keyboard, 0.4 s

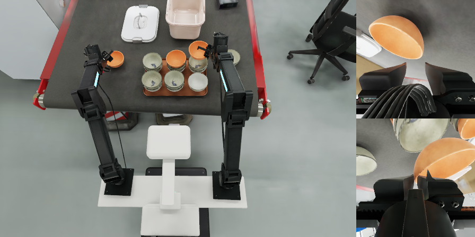R 159 765 684, -12 63 77, -92 -36 15, 6. L -440 854 706, -18 68 71, -76 36 -54, 35. Camera 937, -1 93 37, 100 1 0

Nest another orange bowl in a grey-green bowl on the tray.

R> d1 f36 s1 k2 l1 x6 L> a2 f24 w8
